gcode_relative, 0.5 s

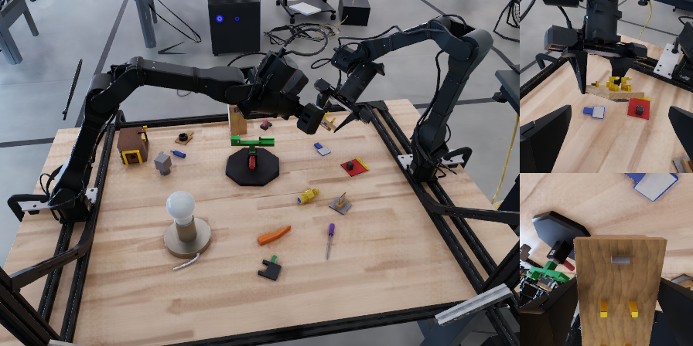R 153 -223 120, -33 64 -69, -60 -71 -37, 60. L 77 -135 221, 42 -76 -50, -87 -49 1, 79. Camera -659 95 726, 72 -11 -69, -15 -99 0

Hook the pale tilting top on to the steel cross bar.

T1 G91 G1 X-12.9 Y6.8 Z13.6 A-0.2 B9.9 C-6.3 S18.6
T2 G91 G1 X0.0 Y0.0 Z0.0 A0.0 B0.0 C0.0 S79.8
